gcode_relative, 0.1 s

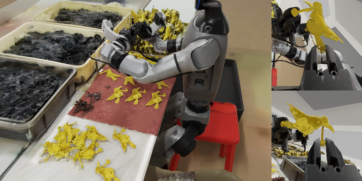R 288 -164 252, 46 56 68, 56 -78 27, 11. L 247 -91 266, -36 -90 23, -25 33 91, 15. Camera 51 863 687, 17 -78 -60, -98 -21 0

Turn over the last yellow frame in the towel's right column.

T1 G91 G1 X-0.7 Y-1.7 Z-1.2 A0.2 B0.1 C-0.1 S30.0
T2 G91 G1 X-0.7 Y-0.4 Z0.4 A-0.2 B0.0 C-0.2 S0.0
